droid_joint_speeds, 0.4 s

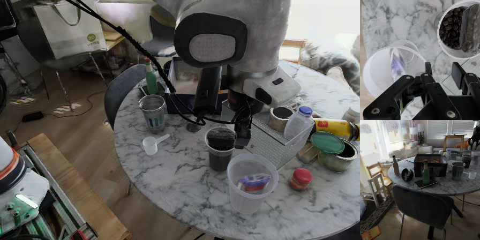R joints -26 20 -20 -109 11 129 7, 457 -429 179, 3 1 -100, 86 52 3, 35. Camera 115 -583 577, 51 54 -67, 68 -73 -7

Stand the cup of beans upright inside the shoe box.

[0.00, -0.13, 0.01, -0.18, 0.07, 0.08, 0.08, 0.61]
